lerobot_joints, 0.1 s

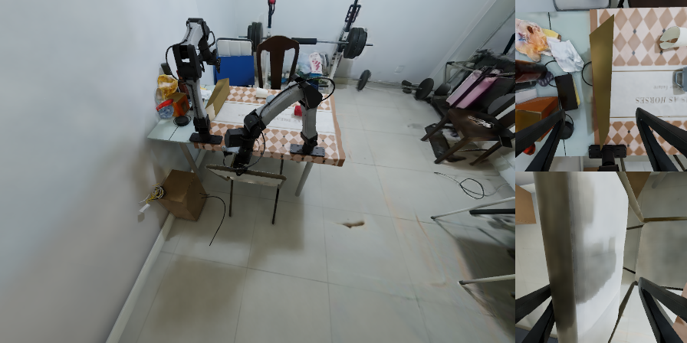R joints 124 107 79 -44 -1 34, -232 33 79, -18 24 -95, 98 1 -18, 98. L joints 5 100 111 -86 1 5, 358 340 255, 28 0 -96, 0 -100 0, 97. Camera -718 -129 737, 58 9 -81, 16 -99 0
{"right_j1.pos": 123.7, "right_j2.pos": 106.9, "right_j3.pos": 78.6, "right_j4.pos": -44.2, "right_j5.pos": -1.0, "right_j6.pos": 34.4, "right_grip.pos": 100, "left_j1.pos": 5.4, "left_j2.pos": 99.6, "left_j3.pos": 111.3, "left_j4.pos": -85.6, "left_j5.pos": 1.3, "left_j6.pos": 5.2, "left_grip.pos": 99}

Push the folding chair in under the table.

{"right_j1.pos": 116.6, "right_j2.pos": 102.4, "right_j3.pos": 73.3, "right_j4.pos": -47.0, "right_j5.pos": 3.1, "right_j6.pos": 26.5, "right_grip.pos": 100, "left_j1.pos": 5.3, "left_j2.pos": 100.2, "left_j3.pos": 111.3, "left_j4.pos": -85.1, "left_j5.pos": 1.4, "left_j6.pos": 5.0, "left_grip.pos": 100}
